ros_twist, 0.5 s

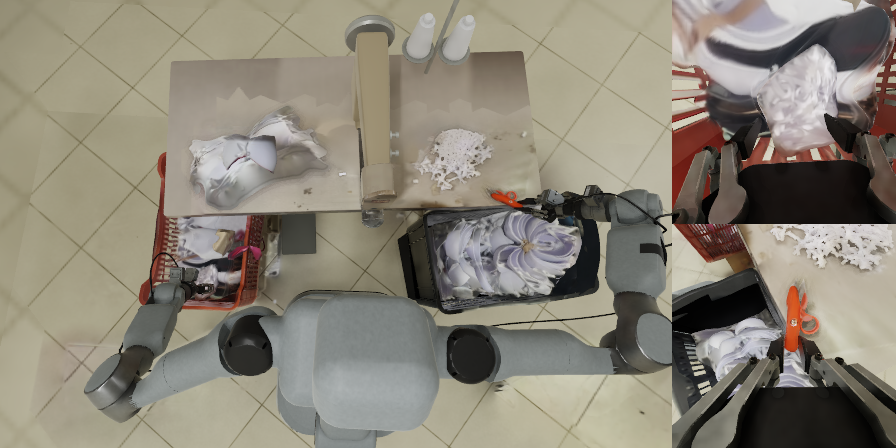R 399 -504 23, 18 54 -83, 94 -34 -2, 22. L 79 575 -304, 9 1 -100, 4 -100 0, 81. Camera 122 51 1138, 16 1 -99, 6 -100 0

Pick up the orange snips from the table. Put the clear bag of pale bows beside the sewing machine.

right_twist: {linear: {x: -0.114, y: 0.190, z: 0.054}, angular: {x: 0.00, y: -0.01, z: 0.32}}
right_gripper: {position: 0.000}
left_twist: {linear: {x: 0.049, y: -0.023, z: 0.224}, angular: {x: -0.03, y: -0.09, z: -0.19}}
left_gripper: {position: 0.040}
